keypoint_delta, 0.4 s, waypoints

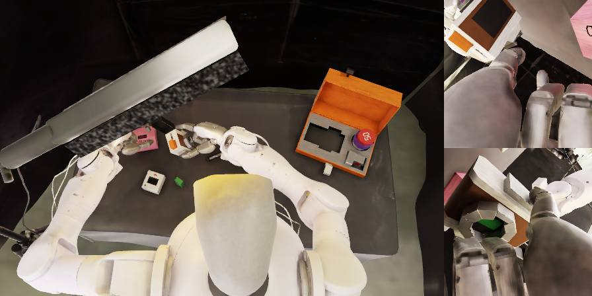R -143 1142 431, -80 52 -29, 35 2 -94, 78, tips -49 -60 200, -48 -154 197, -18 -80 97, 2 -80 89, 20 -86 80. L -263 1144 465, 75 64 18, -28 5 96, 33, tips -41 81 197, -38 123 197, -16 78 99, 5 79 94, 23 83 83. Camera 1272, -1 94 34, 100 1 0

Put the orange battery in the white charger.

R500499500503500488495499510t500501500i500500500 L522521426541376544554376520t498496501i498507501m500500500r500500500
